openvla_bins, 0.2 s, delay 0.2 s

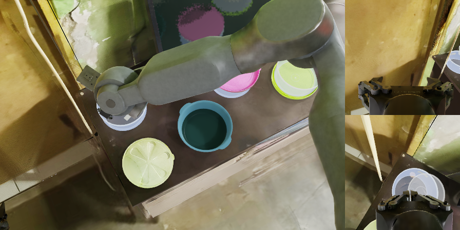R -162 -30 1062, -19 5 98, 55 -82 14, 4. L -419 199 854, -16 -51 84, 98 -18 7, 102. Camera 1093, 0 -38 -92

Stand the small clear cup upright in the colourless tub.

138 126 125 128 128 128 0 128 128 128 128 128 128 255
